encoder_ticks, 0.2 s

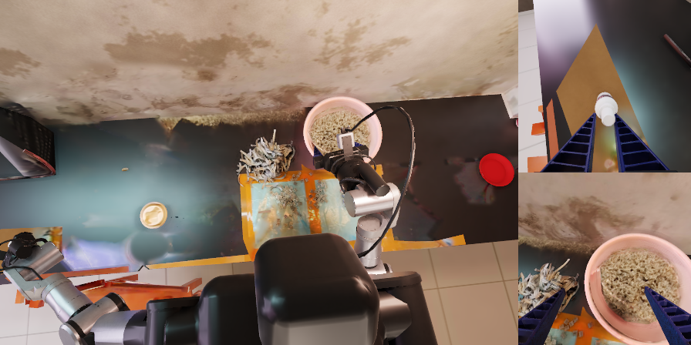R joints -10 -8 -7 -137 -14 86 -93, 437 -227 215, 80 11 -59, 14 -99 1, 103. L joints -1 52 32 -51 18 37 50, 223 851 106, 26 75 -61, 94 -33 -1, 24. Camera 141 39 1121, 24 -3 -97, -10 -99 0
1939,1959,1969,485,1885,3026,987,103,2033,2642,2407,1467,2256,2471,2616,24

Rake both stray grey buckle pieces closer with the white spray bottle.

1939,1959,1969,485,1885,3026,987,103,2040,2634,2408,1451,2247,2475,2606,0
